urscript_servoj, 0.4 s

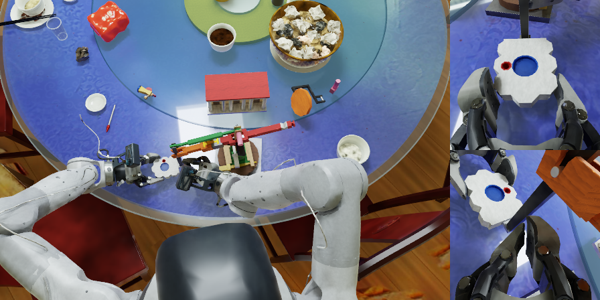R joints -151 91 119 -113 20 31 -32, 422 113 81, 53 78 -34, 81 -35 47, 0. L joints 0 -35 52 -82 41 -32 54, 413 200 39, 19 -95 -26, -98 -20 1, 69. Camera 58 -22 1139, 36 1 -93, 1 -100 -1
servoj([-2.6357, 1.5881, 2.0712, -1.9651, 0.3574, 0.5408, -0.5636]) # right
rq_move(255) # right
servoj([-0.0060, -0.6123, 0.9078, -1.4310, 0.7073, -0.5609, 0.9420]) # left
rq_move(115) # left

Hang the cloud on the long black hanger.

servoj([-0.0056, -0.6181, 0.9050, -1.4352, 0.7025, -0.5588, 0.9392]) # left
rq_move(185) # left
